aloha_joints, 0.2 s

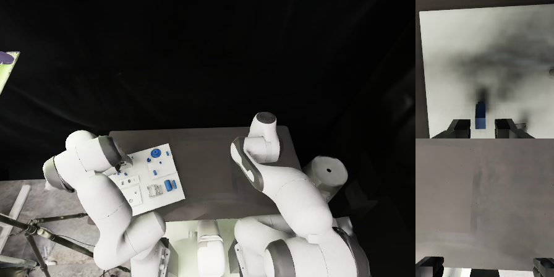R joints 0 -39 0 -159 -1 120 44, 331 -251 311, 1 -1 -100, 2 -100 1, 78. L joints 29 24 -1 -139 2 162 58, 428 468 40, -2 -1 -100, 22 -98 1, 21. Camera -178 -7 1208, 57 -4 -82, -6 -100 1
[0.498, 0.425, -0.025, -2.418, 0.032, 2.819, 1.015, 0.27, 0.003, -0.677, -0.003, -2.767, -0.011, 2.098, 0.775, 1.00]

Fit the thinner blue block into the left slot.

[0.496, 0.455, -0.021, -2.407, 0.035, 2.861, 1.014, 0.29, 0.003, -0.677, -0.003, -2.767, -0.011, 2.098, 0.775, 1.00]
